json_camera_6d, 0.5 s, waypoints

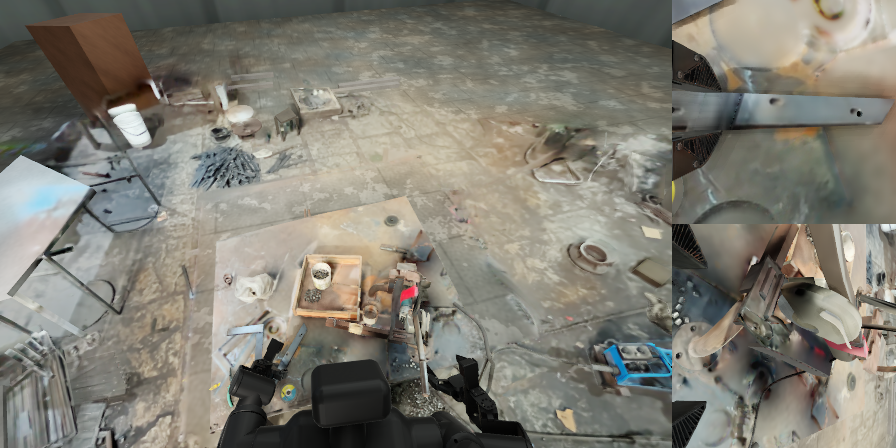R 364 469 1005, -20 -18 96, 96 -22 16, 108. L -231 603 1197, 20 36 91, 90 31 -32, 37. Camera 1299, -3 -68 -73
{"right": {"position": [0.364, 0.469, 1.005], "rotation": [-0.187, -0.958, -0.215, 0.962, -0.223, 0.157], "gripper": 0.108}, "left": {"position": [-0.231, 0.603, 1.197], "rotation": [0.397, -0.879, 0.266, 0.897, 0.309, -0.317], "gripper": 0.037}}

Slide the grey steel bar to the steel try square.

{"right": {"position": [0.364, 0.469, 1.005], "rotation": [-0.187, -0.958, -0.215, 0.962, -0.223, 0.157], "gripper": 0.108}, "left": {"position": [-0.235, 0.608, 1.193], "rotation": [0.347, -0.895, 0.281, 0.921, 0.268, -0.285], "gripper": 0.000}}
